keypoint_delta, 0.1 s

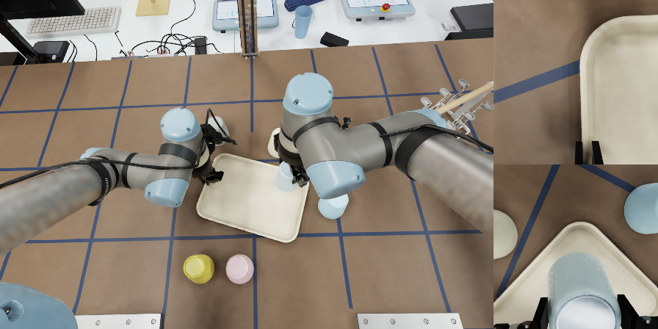R 79 659 280, 0 100 0, 47 0 -88, 61. L -164 771 301, 0 100 0, 95 0 -30, 9. Camera 795, -5 91 42, 100 5 0

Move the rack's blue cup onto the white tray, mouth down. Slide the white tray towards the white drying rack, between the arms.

R500505499520500465482500536 L502502501492500502508500497
